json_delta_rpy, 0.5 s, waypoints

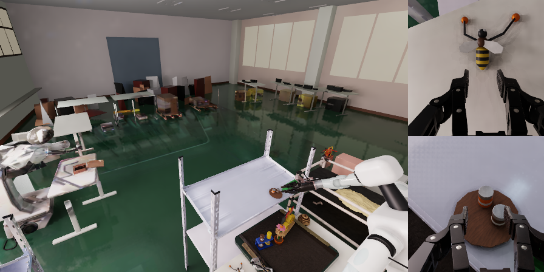R 676 -56 360, 68 58 -45, 68 -73 10, 44. L 441 500 34, 67 15 -73, -12 -94 -31, 35. Camera -117 1122 1421, 79 -45 -42, -49 -87 0

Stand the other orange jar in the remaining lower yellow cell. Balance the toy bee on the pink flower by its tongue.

{"right": {"position": {"x": 11.1, "y": 5.4, "z": 1.7}, "rotation": {"roll": -0.2, "pitch": 0.1, "yaw": -0.8}}, "left": {"position": {"x": 0.7, "y": -1.5, "z": -1.3}, "rotation": {"roll": -0.2, "pitch": 0.1, "yaw": 0.1}}}
